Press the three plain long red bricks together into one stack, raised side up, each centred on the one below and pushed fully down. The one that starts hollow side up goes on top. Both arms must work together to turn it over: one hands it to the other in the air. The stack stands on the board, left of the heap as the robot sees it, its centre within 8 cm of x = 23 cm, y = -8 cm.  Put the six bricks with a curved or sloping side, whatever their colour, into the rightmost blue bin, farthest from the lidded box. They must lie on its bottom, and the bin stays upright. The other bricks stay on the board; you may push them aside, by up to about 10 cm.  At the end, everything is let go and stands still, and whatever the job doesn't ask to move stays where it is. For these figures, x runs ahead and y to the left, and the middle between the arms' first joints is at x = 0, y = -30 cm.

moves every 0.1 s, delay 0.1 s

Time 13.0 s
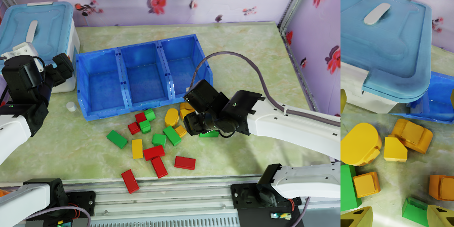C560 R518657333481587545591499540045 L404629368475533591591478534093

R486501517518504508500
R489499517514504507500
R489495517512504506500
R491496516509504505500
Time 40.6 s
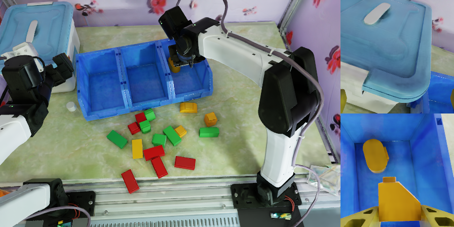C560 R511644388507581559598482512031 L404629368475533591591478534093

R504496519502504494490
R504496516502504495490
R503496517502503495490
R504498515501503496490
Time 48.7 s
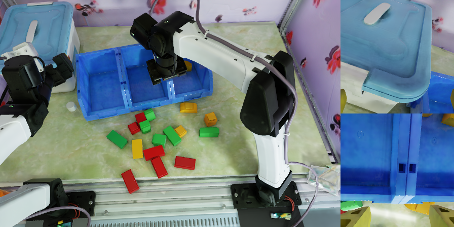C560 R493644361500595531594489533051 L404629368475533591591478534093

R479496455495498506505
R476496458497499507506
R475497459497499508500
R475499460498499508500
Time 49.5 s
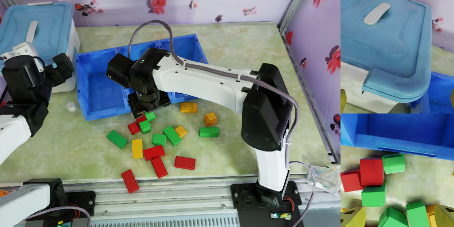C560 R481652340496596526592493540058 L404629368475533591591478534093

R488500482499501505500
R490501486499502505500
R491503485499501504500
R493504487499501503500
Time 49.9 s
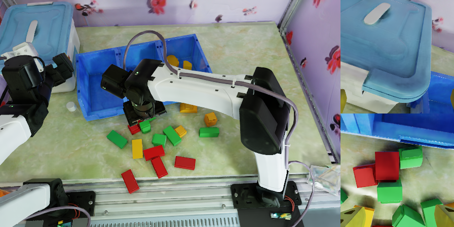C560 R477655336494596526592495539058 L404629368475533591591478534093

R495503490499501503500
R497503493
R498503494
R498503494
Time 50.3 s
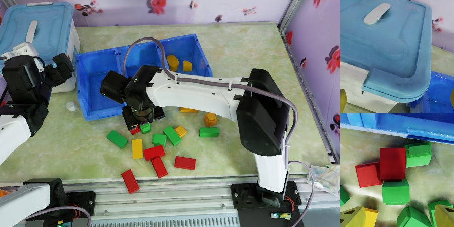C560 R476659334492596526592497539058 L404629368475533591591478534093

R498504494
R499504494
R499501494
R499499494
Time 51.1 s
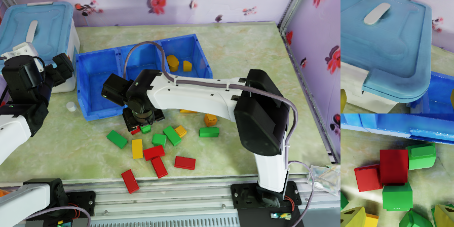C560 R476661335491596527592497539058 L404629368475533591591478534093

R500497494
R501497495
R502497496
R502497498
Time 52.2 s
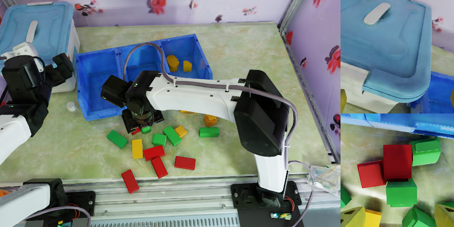C560 R475661333491596525592498539058 L404629368475533591591478534093

R500497500
R500498500
hold
hold
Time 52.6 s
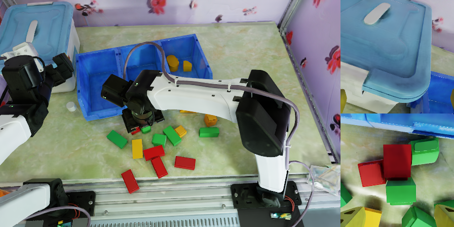C560 R476660333490596526592499539058 L404629368475533591591478534093

hold
R501507502
R502513503
R502513503
R500514505
R496513507501499503500
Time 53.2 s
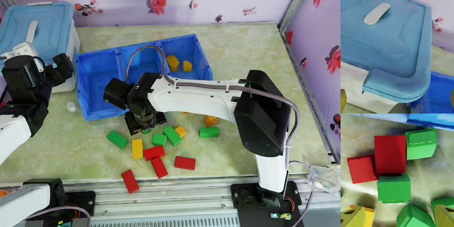C560 R478663332494597524592497539058 L404629368475533591591478534093

R495515507501499503500
R494515507501499503500
R493513507501499503500
R493514507
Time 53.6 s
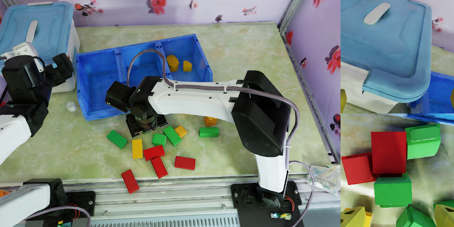C560 R478665332493597524592497539058 L404629368475533591591478534093

R494515507
R495516507
R495514507
R496513507
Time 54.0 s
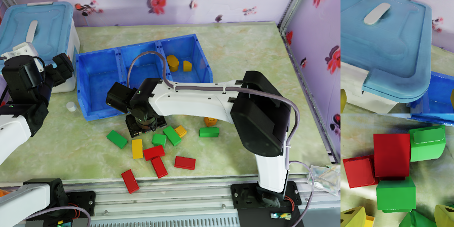C560 R477667332491597525592499539058 L404629368475533591591478534093

R497512506
R497513506
R498513506
R498512506
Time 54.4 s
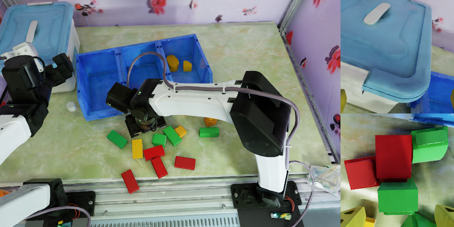C560 R476667332490596525592500539058 L404629368475533591591478534093

R499511505
R500509502
R501505500
hold
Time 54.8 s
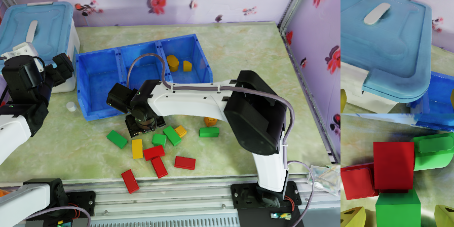C560 R476670333490596525592499540058 L404629368475533591591478534093

hold
hold
hold
R500499500500500500460
R500499500500500500460
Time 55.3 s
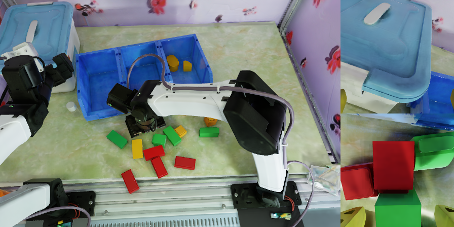C560 R476670333490596525592499540040 L404629368475533591591478534093

R500499500500500500462
R501500500500500499471
R501499500500500499471
R501500500500500499471
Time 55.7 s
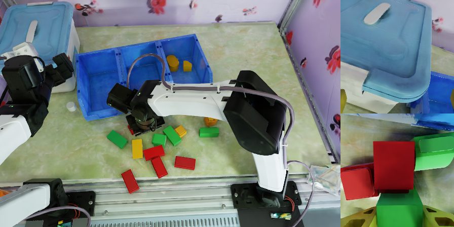C560 R476670333490596525592499540031 L404629368475533591591478534093

R501499495
R501499491
R501499490
R502499488
R502499486
R503499484
R503499482
R503499481
R502498483
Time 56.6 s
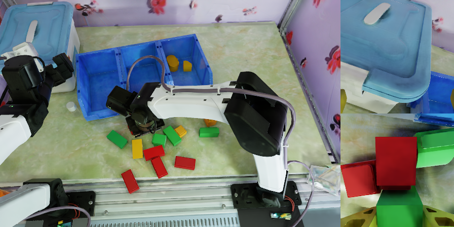C560 R476670332490596526592499539031 L404629368475533591591478534093

R503498486
R503498488
R503498488
R503498488
R503498488
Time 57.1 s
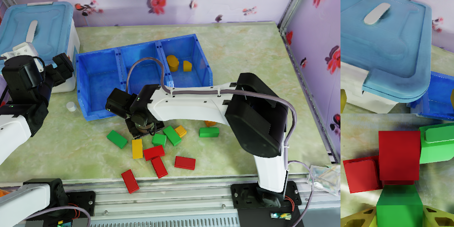C560 R476670331490596527592499539031 L404629368475533591591478534093

R503498490
R503498493
R503498496
R503498498
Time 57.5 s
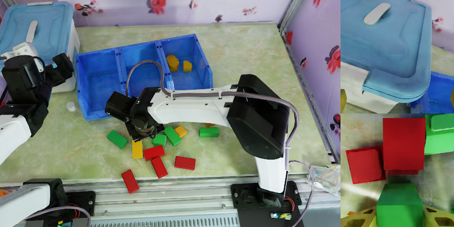C560 R476670329490596526592499539031 L404629368475533591591478534093

R503498499
R503498500
R501498500
R500498501
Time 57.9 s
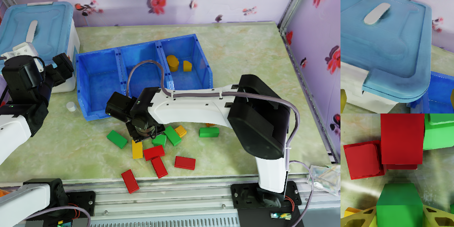C560 R477670328491597525592499539031 L404629368475533591591478534093

R500499502
R499499502
R499498502
R499499502
R499499502
R499499502
R499499502
R499499502501499501518
R499499502501499501518
R499499502501500501516
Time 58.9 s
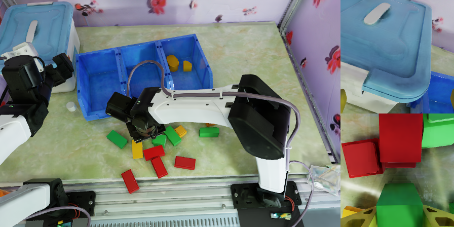C560 R477670328491597524592498539047 L404629368475533591591478534093

R497498503
R497497503
R497497503
R497490503
R498484502
R497472502
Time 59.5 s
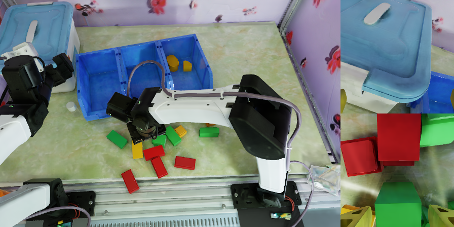C560 R477670328491597524592499539047 L404629368475533591591478534093

R497462502
R502456509499501500500
R510456513496502499500
R521474519490503496511
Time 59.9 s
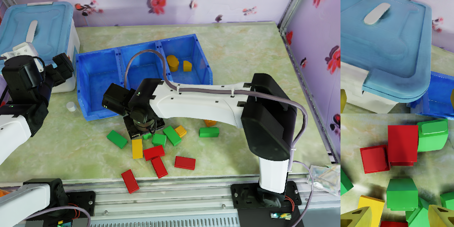C560 R476658329489596525592500540047 L404629368475533591591478534093

R530492523484505494511
R532510522480506493524
R528523517478505493518
R521535511477504494512
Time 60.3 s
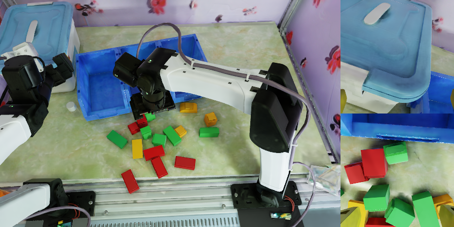C560 R485654341493599516595502531075 L404629368475533591591478534093

R517538506477503495500
R510529502482502497500
R505524501485502499500
R502522499488502499500
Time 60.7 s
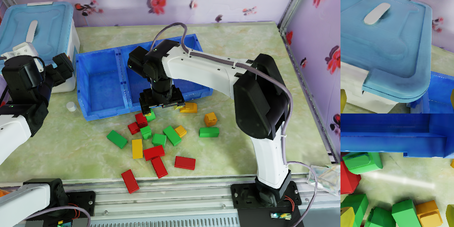C560 R491662344497600501596503527078 L404629368475533591591478534093

R501523499488502499500
R501524499490501498500
R500522499492501498500
R500521499494501499500
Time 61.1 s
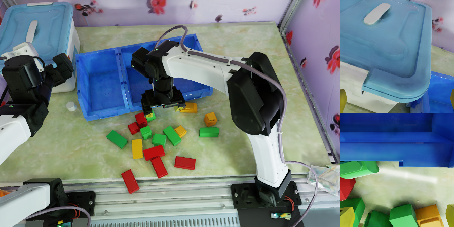C560 R491666344497600495596504526078 L404629368475533591591478534093

R500520499495501499500
R500523499495501499500
R500526499495501499500
R501526498494501498500
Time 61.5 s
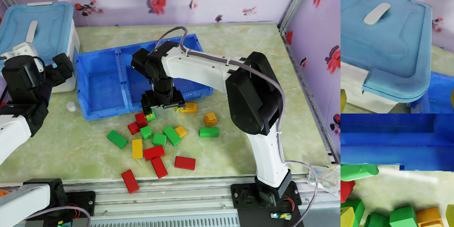C560 R491666344497600495596504526078 L404629368475533591591478534093

R501524498495501498500
R501522498495501498500
R501521498495501498500
R501520498495501498500
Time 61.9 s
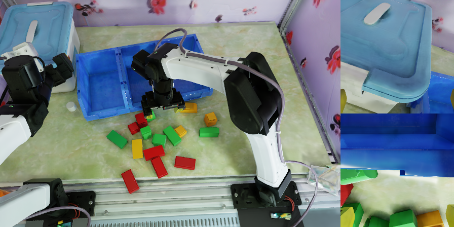C560 R491667344497600495596504526078 L404629368475533591591478534093

R501520498495501498500
R501517498495501499500
R501510499497501499500
R501503499
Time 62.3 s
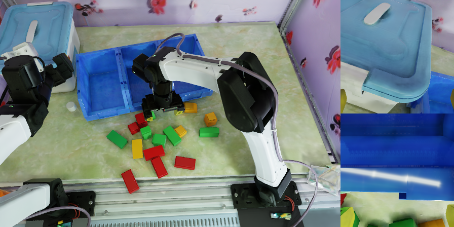C560 R491672344498600492597504525078 L404629368475533591591478534093

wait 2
R496500497
R490500494
R487500493504498501500
R484498494508496502500
R482497496515494504494
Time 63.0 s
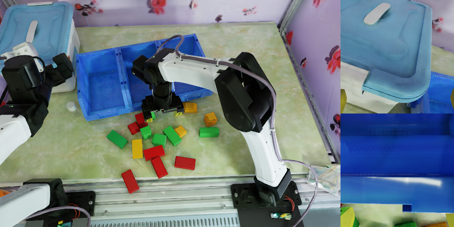C560 R490674343498600491596504526078 L404629368475533591591478534093

R481493500520492506494
R479485508525492508491
R476481515526492509494
R477480517523493508500
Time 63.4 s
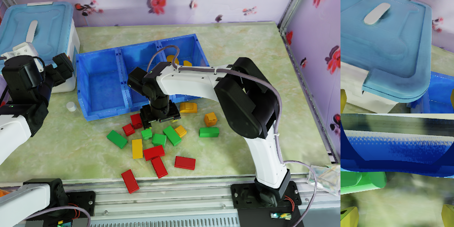C560 R488677339497600503594502534068 L404629368475533591591478534093

R478480517522493508495
R479480516521493508495
R479480515522493508500
R480480514519494508500
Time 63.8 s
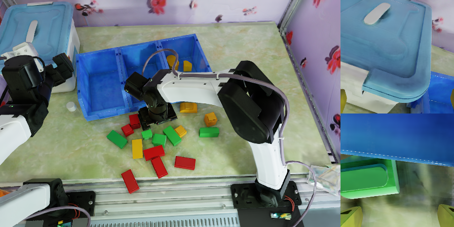C560 R485677341493599516592500539064 L404629368475533591591478534093

R479479513520493508500
R480479512522493508500
R482479510519494507500
R483479509515496506500
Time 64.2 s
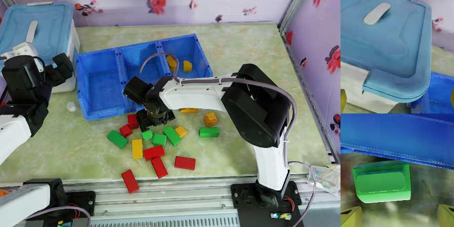C560 R483677342489596527590498544064 L404629368475533591591478534093

R485480509511497506500
R488481508509498505500
R490481507508498504500
R490481506508498504500
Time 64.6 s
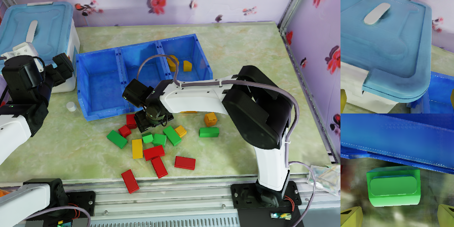C560 R481677343487595530589498545064 L404629368475533591591478534093

R491481505507499504500
R493484504506499504500
R496490503503500502500
R500498502
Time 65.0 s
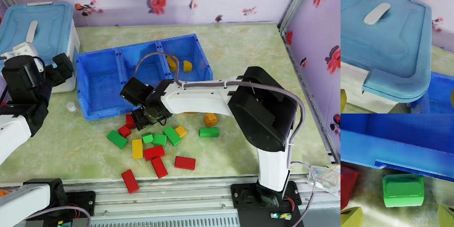C560 R479671344482592536589499546064 L404629368475533591591478534093

R501502500
R501503499
R501503499
R501503499
R501503499
R501503499
R501502499
R501502499
R501503499
R501504502500501500490
R501505505501501500490
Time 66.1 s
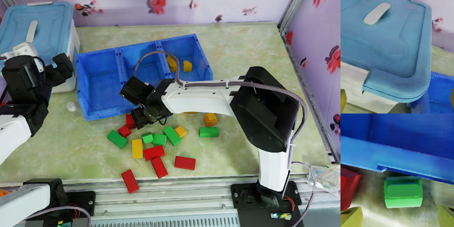C560 R479671344482592536589499546061 L404629368475533591591478534093

R501507508502502500495
R500507509502502500500
R499509510503502501500
R499510511504502501500
